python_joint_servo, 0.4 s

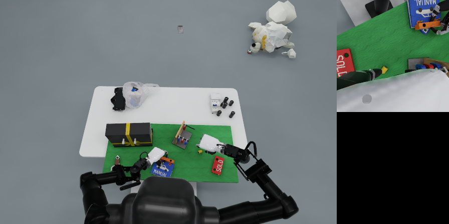R joints 63 -74 13 103 -114 3 30, 353 -215 240, -17 30 -94, 46 87 19, 38, tips -56 110 186, -62 171 204, -63 120 151, -83 124 141, -103 129 132. L joints -37 18 -5 -91 105 16 28, 327 -1 77, -15 -67 -73, 91 -38 15, 17, tips 36 117 187, 39 172 198, 43 126 147, 64 131 139, 85 135 132. Camera 34 -18 1286, 47 1 -88, 4 -100 1
right.servo_j([1.107, -1.294, 0.219, 1.794, -1.995, 0.049, 0.531])
right.gripper.move(0.038)
right.move_thumb(-0.056, 0.110, 0.186)
right.move_index(-0.062, 0.171, 0.204)
right.move_middle(-0.063, 0.120, 0.151)
right.move_ring(-0.083, 0.124, 0.141)
right.move_little(-0.103, 0.129, 0.132)
left.servo_j([-0.647, 0.322, -0.082, -1.589, 1.825, 0.278, 0.489])
left.gripper.move(0.017)
left.move_thumb(0.036, 0.117, 0.187)
left.move_index(0.039, 0.172, 0.198)
left.move_middle(0.043, 0.126, 0.147)
left.move_ring(0.064, 0.131, 0.139)
left.move_little(0.085, 0.135, 0.132)

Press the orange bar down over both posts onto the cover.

right.gripper.move(0.043)
right.move_thumb(-0.056, 0.111, 0.186)
left.servo_j([-0.636, 0.315, -0.073, -1.567, 1.829, 0.279, 0.482])
left.gripper.move(0.000)
left.move_index(0.039, 0.173, 0.198)
left.move_middle(0.043, 0.126, 0.146)
